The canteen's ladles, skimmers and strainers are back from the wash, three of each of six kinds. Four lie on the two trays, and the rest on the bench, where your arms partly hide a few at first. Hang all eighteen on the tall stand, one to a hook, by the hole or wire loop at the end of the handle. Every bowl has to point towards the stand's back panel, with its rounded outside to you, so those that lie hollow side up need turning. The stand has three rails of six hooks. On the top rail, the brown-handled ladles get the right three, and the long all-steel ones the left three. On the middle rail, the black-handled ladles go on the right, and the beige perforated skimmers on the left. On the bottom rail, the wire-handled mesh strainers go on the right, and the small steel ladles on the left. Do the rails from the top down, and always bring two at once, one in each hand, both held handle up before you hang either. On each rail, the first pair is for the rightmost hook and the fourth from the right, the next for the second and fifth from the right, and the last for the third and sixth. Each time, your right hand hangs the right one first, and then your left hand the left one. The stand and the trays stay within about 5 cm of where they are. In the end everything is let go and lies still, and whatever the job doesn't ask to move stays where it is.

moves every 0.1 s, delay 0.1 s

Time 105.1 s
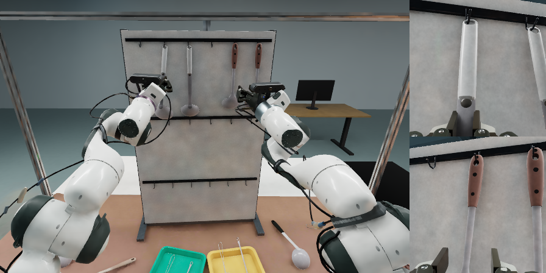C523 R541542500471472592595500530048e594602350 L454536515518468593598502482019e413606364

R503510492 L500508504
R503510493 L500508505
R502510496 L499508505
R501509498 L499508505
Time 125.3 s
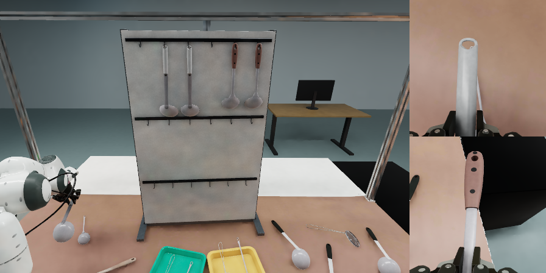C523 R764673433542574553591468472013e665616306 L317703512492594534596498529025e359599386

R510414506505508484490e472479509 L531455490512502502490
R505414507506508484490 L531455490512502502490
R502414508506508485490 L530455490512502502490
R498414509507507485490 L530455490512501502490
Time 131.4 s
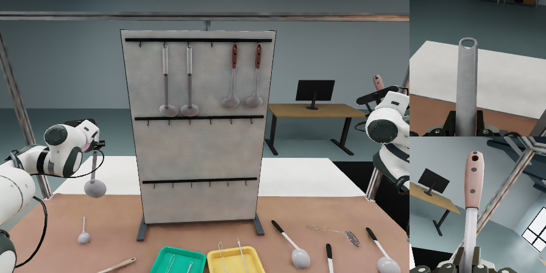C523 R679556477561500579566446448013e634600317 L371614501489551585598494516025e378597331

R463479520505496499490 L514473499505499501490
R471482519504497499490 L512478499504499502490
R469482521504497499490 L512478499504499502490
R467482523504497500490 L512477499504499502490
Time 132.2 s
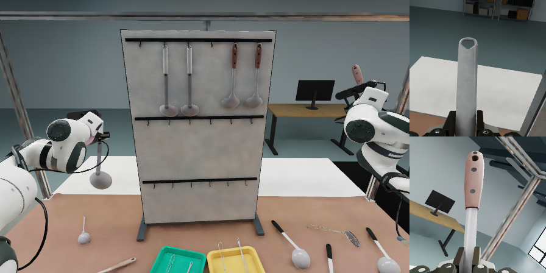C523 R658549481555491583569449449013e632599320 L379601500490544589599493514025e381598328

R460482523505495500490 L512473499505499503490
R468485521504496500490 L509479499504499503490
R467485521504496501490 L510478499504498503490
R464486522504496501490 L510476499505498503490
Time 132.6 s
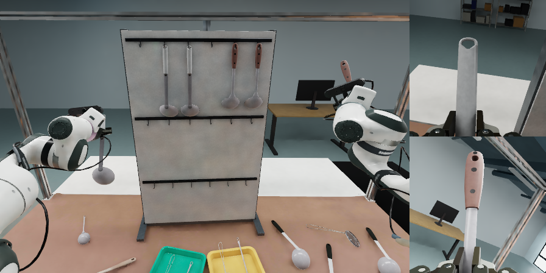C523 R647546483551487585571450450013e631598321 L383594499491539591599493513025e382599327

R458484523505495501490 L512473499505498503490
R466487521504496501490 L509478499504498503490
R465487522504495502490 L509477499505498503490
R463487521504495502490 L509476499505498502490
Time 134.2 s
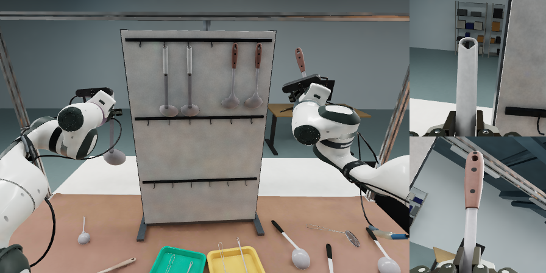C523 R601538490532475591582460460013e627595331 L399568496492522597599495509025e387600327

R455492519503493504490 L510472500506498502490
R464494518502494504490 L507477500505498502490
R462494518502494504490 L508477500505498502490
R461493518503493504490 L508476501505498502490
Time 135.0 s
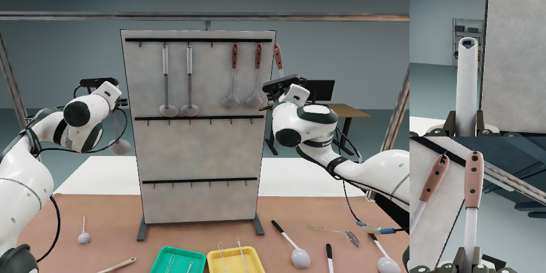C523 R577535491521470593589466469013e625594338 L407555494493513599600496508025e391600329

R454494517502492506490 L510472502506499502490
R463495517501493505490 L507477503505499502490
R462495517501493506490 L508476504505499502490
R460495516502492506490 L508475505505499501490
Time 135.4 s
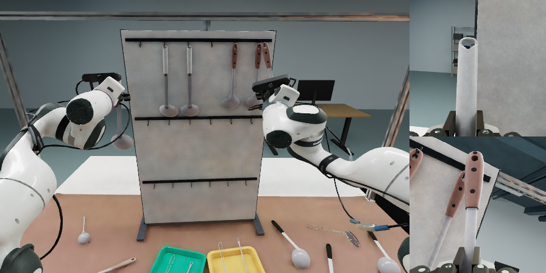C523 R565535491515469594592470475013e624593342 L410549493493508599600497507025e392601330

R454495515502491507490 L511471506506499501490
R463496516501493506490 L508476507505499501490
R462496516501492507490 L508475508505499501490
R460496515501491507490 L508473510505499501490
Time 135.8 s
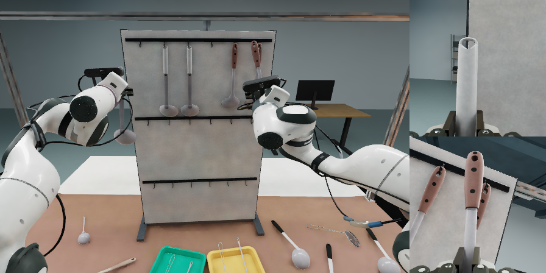C523 R554534490509466594595474482013e623593346 L414543491493503600600498507025e394601331

R454496514501490508490 L510470510506499501490
R463497515500492507490 L508475511505500501490
R461497515500492507490 L508474514505500501490
R459496514500491508490 L508473516505501501490
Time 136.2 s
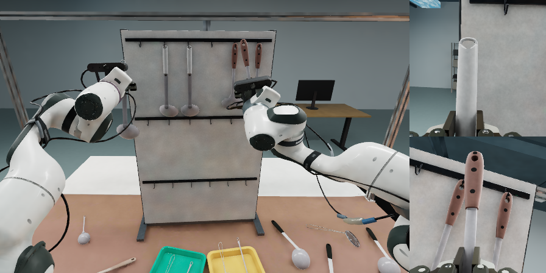C523 R542533489502465594597479490013e621593351 L418536490492498600600499507025e396601333

R454496513501489509490 L510469518506501501490
R463497514500492508490 L507474517505501500490
R462498517500491508490 L506474519505501500490
R459498519500491509490 L505473521505501500490
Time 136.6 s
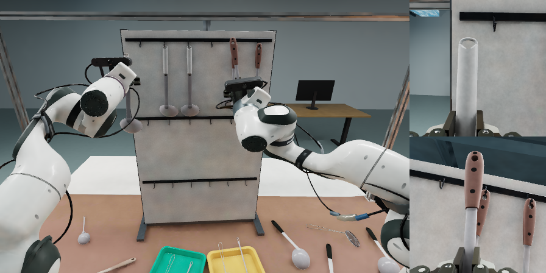C523 R530532488496463593599485499013e619593357 L422530492493494600600500507025e398600337

R453498519500489510490 L506471523505501500490
R463499520499491508490 L504475521504501500490
R463500528498491508490 L502476525504501500490
R465499534499492508490 L500477527504501499490
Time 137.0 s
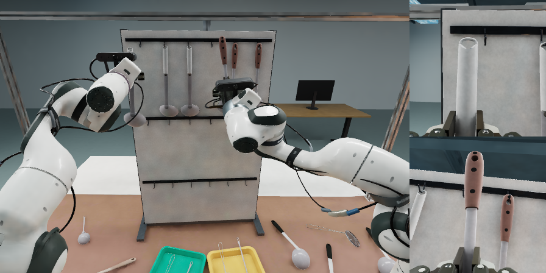C523 R518532488489461591599491508013e616595364 L426525495494490599600501506025e399599342

R464499536499492508490 L499478528504501499490
R470501535498493507490 L497480524503501499490
R477502538498495506490 L495483523
R485501538498497505490 L493485521
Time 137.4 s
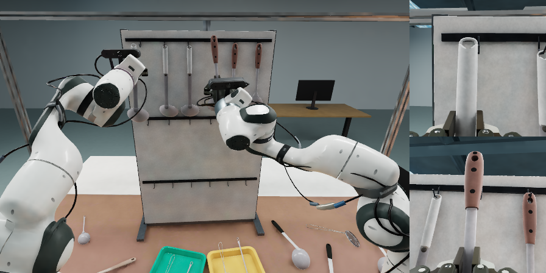C523 R510531493485460590599496515013e613597374 L428522501494488599600501506025e399599349

R489501537498498504490 L492487520
R491502534498498503490 L491488518
R492502531 L491489516
R492503528 L490489514
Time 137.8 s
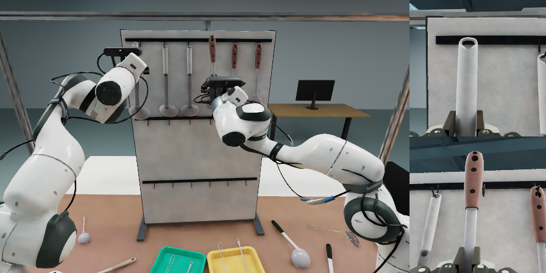C523 R508531499485459590599500516013e610600380 L428521504495488599600501505025e398598353

R492503526 L490490513
R491504525 L490490512
R491504526 L490491512502499498490
R492505524 L489491511
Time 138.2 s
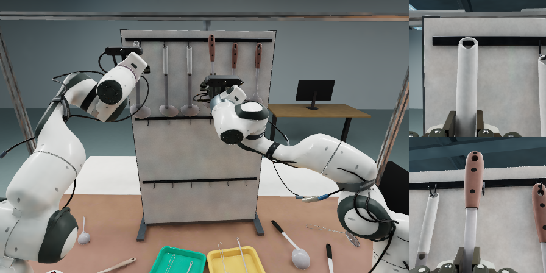C523 R507530502486459590599501516013e608602384 L429520506495487599600501505025e397598356

R493505521 L489491509
R494506518 L489491506
R495506516 L489491505
R496505515 L489491504
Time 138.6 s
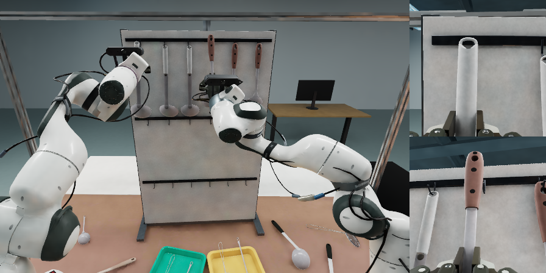C523 R507530503486459590599501516013e606604386 L429521507495487599600501506025e397598357

R496505515 L489491505
R497505514 L490492504
R498503511 L493495504
R499500506 L497498502
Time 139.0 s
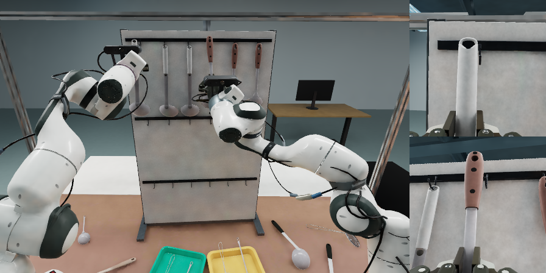C523 R506532507484461591599500517013e605605388 L426518508494486599600499506025e396597358

R500497500
R500496497 L503501499
R501497496 L504502498
R501499497 L502502499
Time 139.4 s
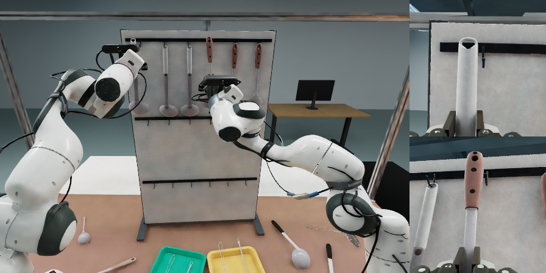C523 R505532507484461591598500517013e604607389 L426518509495486599600499505025e395597359

R501501498
R501501499 L498501499
R502501499 L498501499
R501501499 L498501499
R501501499 L498501499
R501501499 L498501499
R501501499
R501501499
R501501499
R502501499
R502500499
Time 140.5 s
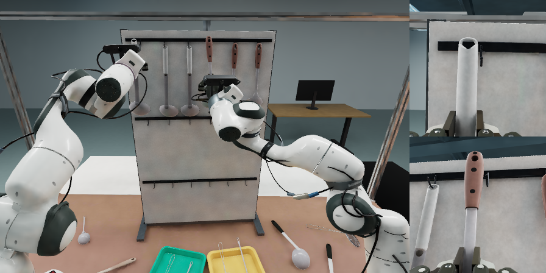C523 R505532507484461591598500517013e604607389 L426518509495486599600499505025e395597359

R502500499
R503500499
R503500500
R503500500
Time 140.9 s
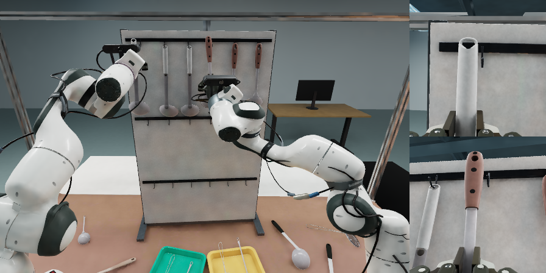C523 R505532507484461590599499517013e604606389 L426518509494486599600499506025e395597359

R502500501
hold
hold
hold
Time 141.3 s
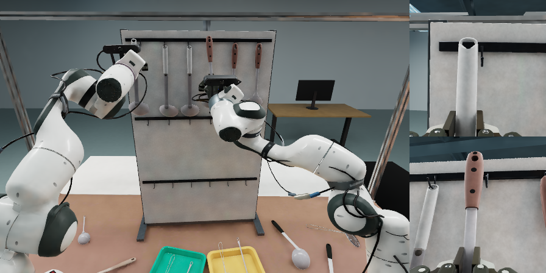C523 R506532507484460590599499517013e605606389 L426518509494486599600500506025e395597359

hold
hold
hold
R504501503500499501490
R508501506
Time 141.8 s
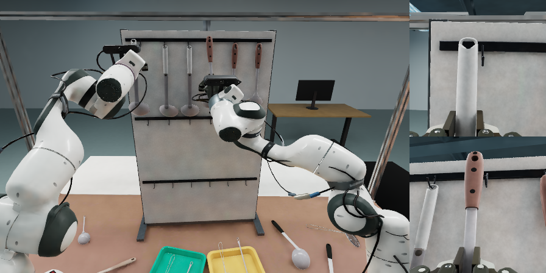C523 R506532507484460590599500517013e605606389 L426518509494486599600499506025e395597359

R509502507
R507502507
R504502506
R502502505
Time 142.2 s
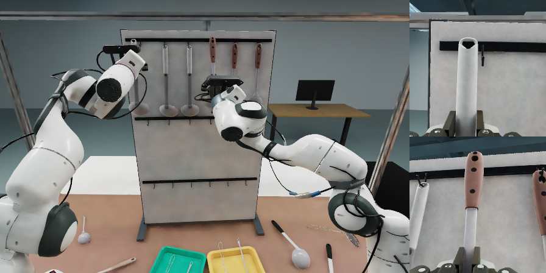C523 R509532510485461591599502517013e606606389 L426518509494486599600499506025e395597359

R500503505
R499503506
R497503505
R497502504
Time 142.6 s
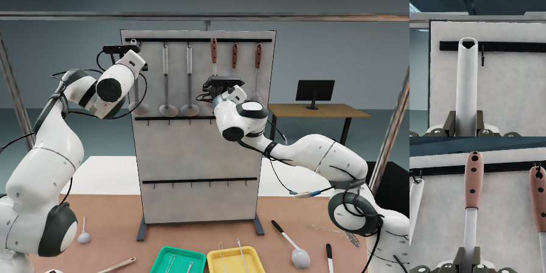C523 R510533511486461591599502516013e606606389 L426518509494486599600499506025e395597359

R496501502
R495500502
R495500501
R495500501
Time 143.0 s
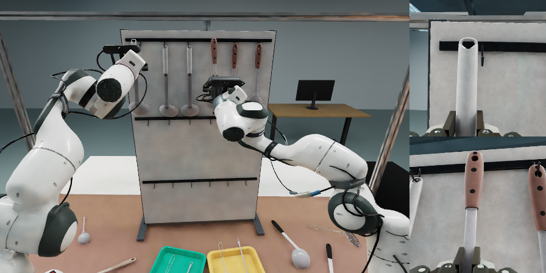C523 R510534512485461591599501517013e606606389 L426518509494486599600499506025e395597359

R496500502
R497500502
R498500503
R499500502
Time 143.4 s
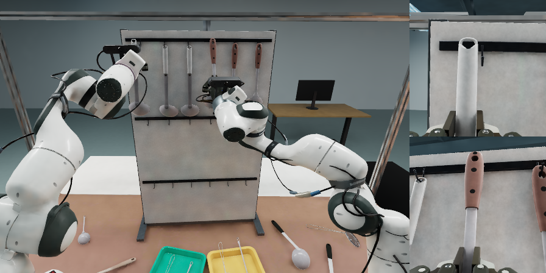C523 R509534512484460590598500518013e606606390 L426518509494486599600499506025e395597359

R499499502
R500498501
R500497501
R499498500
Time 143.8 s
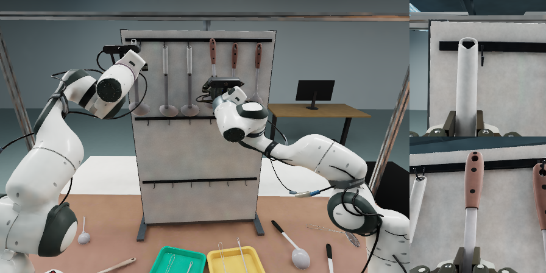C523 R509534512484460590598501518013e606606390 L426518509494486599600499506025e395597359

hold
hold
hold
hold
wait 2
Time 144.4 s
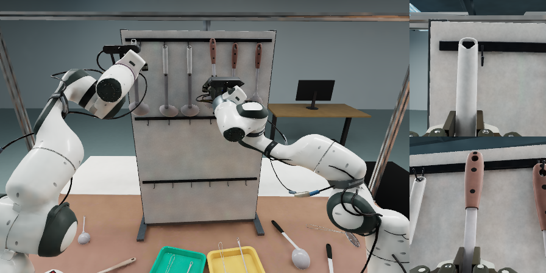C523 R509534512484460590598501518013e606606390 L426518509494486599600499506025e395597359

hold
hold
hold
R501501503 L502500501
R500503505501501499490 L503501502
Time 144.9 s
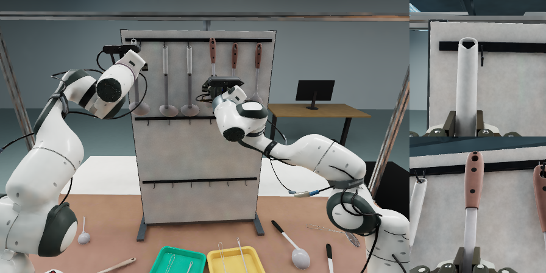C523 R509533512484460590598501518013e606607390 L426518509494486599600499506025e395597359

R500504507 L505502503
R500505508 L506502504499500500490
R499506509 L507502504
R499508510 L506502505
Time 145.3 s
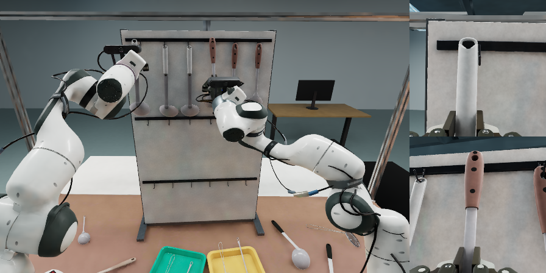C523 R509533513484459590598500518013e605607391 L427519509495486599600499505025e396597359

R499509512 L505501506
R499511513 L504500506
R499511513 L503499506
R499511513 L503499506
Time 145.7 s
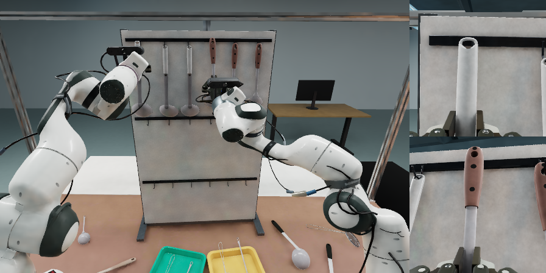C523 R509535515484459590599500517014e604608393 L429520510495487599600500504025e396597359

R499509511 L501498506499498500490
R499505509 L501498506
R499505505 L499498506
R499506502 L498498506
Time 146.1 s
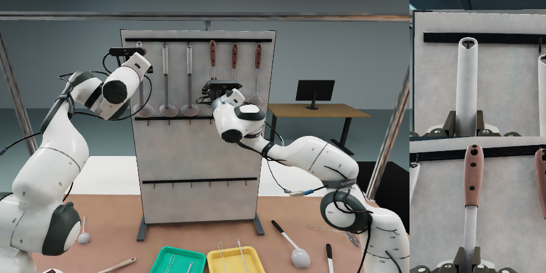C523 R509537518485460590599500517014e604610394 L431521511495487599600500505025e397598360

R499505500 L497497505
R500507500 L497497505
R500509499 L497497505
R500510499 L497497505
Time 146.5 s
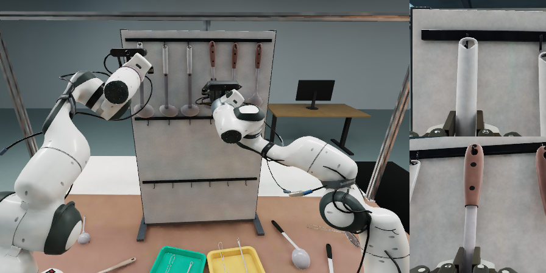C523 R509538519485459590599500517014e604610395 L431522512495487599600500505025e397598361

R500510499 L497496504
R501508498 L497495503
R502505497 L497495502
R502504497 L497495502
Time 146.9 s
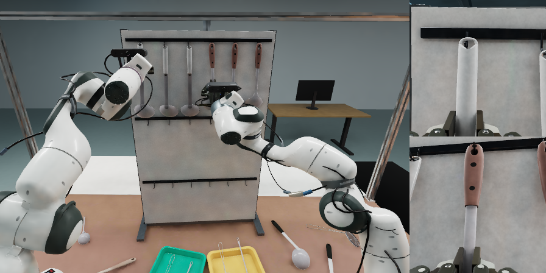C523 R508539519484459590599500517014e604610395 L431522513495487599600500505025e397598362

R502504497 L497495502
R502504497 L497495502
R502503496 L498496502
R502503496 L499498501
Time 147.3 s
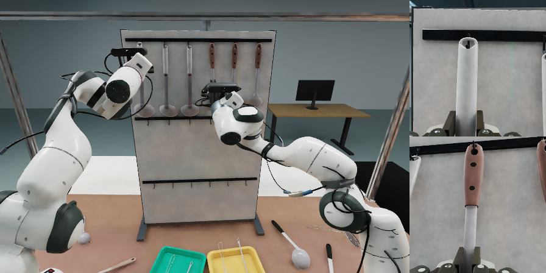C523 R508540519484459590598500517014e604610394 L430521513493487599600500507025e397598362

R502503497
R501503498
R500504499
R499504500 L502502500
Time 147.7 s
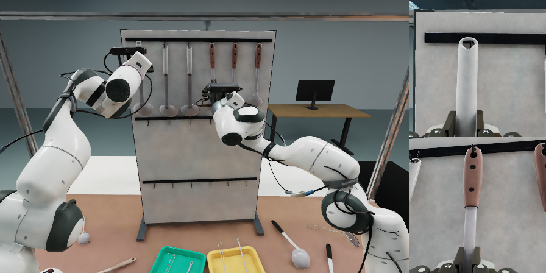C523 R509539518484459590598500517013e605609393 L429521513493487599600500507025e397598363

R499504501 L502501500
R498505502 L503501499
R498505502 L502501499
R498505502
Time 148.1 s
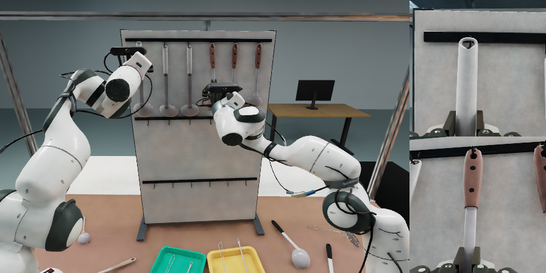C523 R509539518484458590598500517013e605608393 L430521513494487599600499506025e396598363

R498505503
R498505503
R498505503 L498501500
R498505503
R498505503
R498505503
R498505503499500500535 L499502502
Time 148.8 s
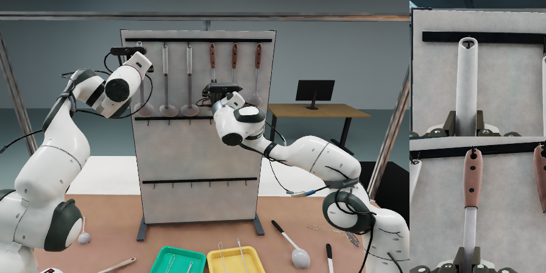C523 R509539518484458590598500517013e605608393 L430521513494487599600499506025e396598363

R498505503499500500535 L499503504
R499506499499500500535 L499504506
R501505495499500500526 L499504508
R504501491500500500513 L499505509
